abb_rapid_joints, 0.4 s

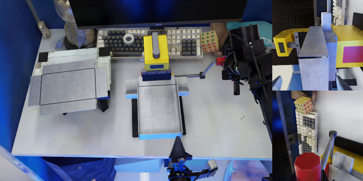R joints 12 118 141 -71 6 98, 517 -219 305, 64 1 -76, -76 -1 -64, 24. L joints -70 121 61 66 -68 98, 322 -67 177, 100 -1 1, 1 1 -100, 64. Camera 3 3 1011, 52 5 -85, -2 -100 -7
T_ROB_R: MoveAbsJ [11.6,118.5,141.0,-70.6,6.1,97.7], vmax, fine, tool0;
T_ROB_R: g_MoveTo 23.9;
T_ROB_L: MoveAbsJ [-69.6,120.6,60.8,66.5,-68.0,97.6], vmax, fine, tool0;
T_ROB_L: g_MoveTo 64.5;

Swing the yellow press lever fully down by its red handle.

T_ROB_R: MoveAbsJ [12.0,118.0,134.9,-89.3,2.2,99.9], vmax, fine, tool0;
T_ROB_R: g_MoveTo 0.0;
T_ROB_L: MoveAbsJ [-66.0,109.6,40.9,74.4,-67.2,96.7], vmax, fine, tool0;
T_ROB_L: g_MoveTo 64.9;
